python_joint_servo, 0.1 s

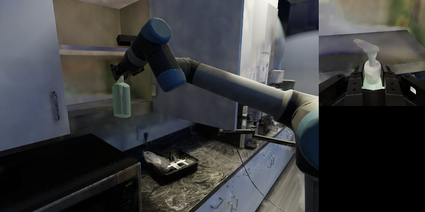R joints -195 -81 64 -131 -112 13, 672 -139 679, 67 -57 -47, -65 -76 1, 25. Camera 351 542 729, 23 -95 -22, -97 -24 0
arm.servo_j([-3.407, -1.421, 1.111, -2.294, -1.958, 0.219])
arm.gripper.move(0.025)

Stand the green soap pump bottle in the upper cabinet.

arm.servo_j([-3.421, -1.306, 0.896, -2.216, -1.891, 0.174])
arm.gripper.move(0.000)
